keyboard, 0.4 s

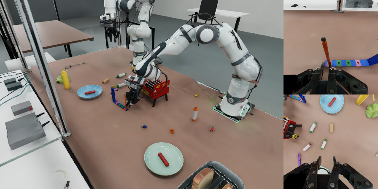R -247 464 1560, 1 100 0, -90 0 44, 36. L -97 773 1037, -43 79 -44, -70 2 72, 12. Camera 806, 0 55 84, 100 0 0

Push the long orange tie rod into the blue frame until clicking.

R> x1 L> f7 x1
